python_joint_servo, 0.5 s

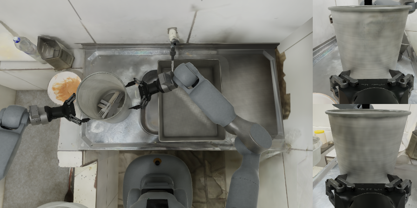R joints -1 68 -41 69 43 -12 -65, 490 142 551, -22 89 -41, 97 24 -1, 100. L joints 141 7 -80 -84 -70 -13 66, 453 290 549, 23 -88 -40, -97 -26 1, 99. Camera 307 0 1423, 18 0 -98, 0 -100 0
right.servo_j([-0.021, 1.190, -0.711, 1.205, 0.751, -0.203, -1.130])
right.gripper.move(0.100)
left.servo_j([2.465, 0.115, -1.396, -1.469, -1.224, -0.233, 1.147])
left.gripper.move(0.099)

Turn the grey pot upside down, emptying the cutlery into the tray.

right.servo_j([0.009, 1.128, -0.663, 1.360, 0.780, -0.307, -1.062])
right.gripper.move(0.094)
left.servo_j([2.384, 0.128, -1.458, -1.491, -1.209, -0.154, 1.216])
left.gripper.move(0.093)
